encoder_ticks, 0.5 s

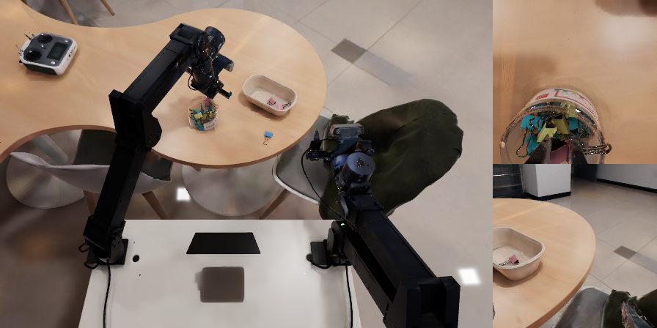R joints 5 38 4 27 3 0, 291 -290 155, 99 4 -15, 4 -100 0, 87. L joints -29 141 146 -81 -1 10, 465 64 103, 17 -7 -98, -60 -80 -5, 14. Camera -186 -33 826, 49 -2 -87, 0 -100 3
2105,2476,2096,2353,2087,2048,87,1714,3655,3704,1121,2031,2160,14

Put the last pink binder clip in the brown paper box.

2105,2476,2096,2353,2087,2048,88,1678,3624,3597,1380,2052,2114,7
